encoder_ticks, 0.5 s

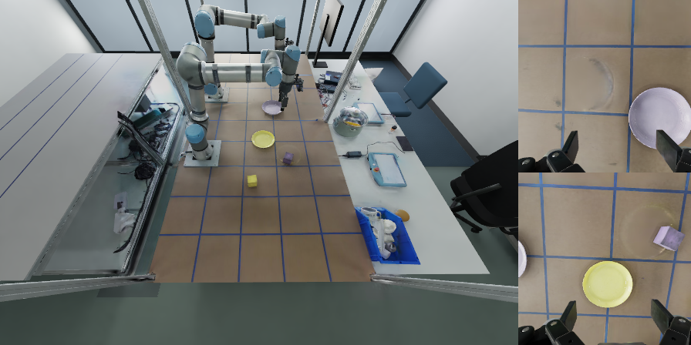R joints 91 -78 77 -86 -90 -2, 560 -221 321, -8 -1 -100, 7 -100 0, 87. L joints -87 -98 -89 -76 96 0, 586 293 297, 10 10 -99, 4 -99 -10, 87. Camera 417 -1129 1009, 0 51 -86, 100 0 0
3079,1160,2930,1074,1020,2024,87,1055,934,1040,1179,3138,2048,87

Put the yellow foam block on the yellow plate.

2982,1079,3096,980,1014,1916,87,1055,934,1040,1179,3138,2048,87
